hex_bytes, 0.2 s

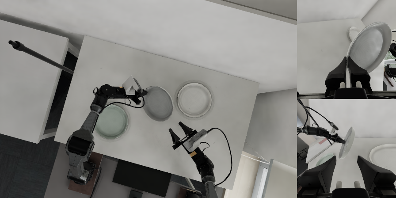R 135 1117 -91, -58 21 79, 78 40 47, 57. L -19 1163 82, 80 60 4, 44 -53 -72, 3. Camera 1264, 0 100 4, 100 0 0

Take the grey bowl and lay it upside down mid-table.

7F18067FC8087FA80C5DD88F83980A7A591A9DCFFF
